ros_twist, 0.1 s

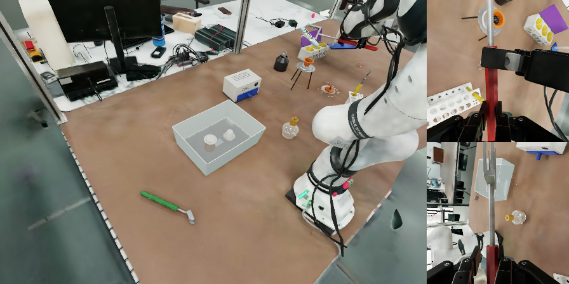R 337 63 373, -16 82 -56, 21 -52 -83, 29. L 269 37 373, 18 -56 -81, 32 -74 59, 16. Camera -57 1133 788, 48 -45 -76, -62 -78 7

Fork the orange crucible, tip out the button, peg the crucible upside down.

right_twist: {linear: {x: -0.005, y: 0.004, z: 0.002}, angular: {x: 0.00, y: 0.00, z: 0.00}}
right_gripper: {position: 0.000}
left_twist: {linear: {x: 0.000, y: 0.000, z: 0.000}, angular: {x: 0.00, y: 0.00, z: 0.00}}
left_gripper: {position: 0.000}
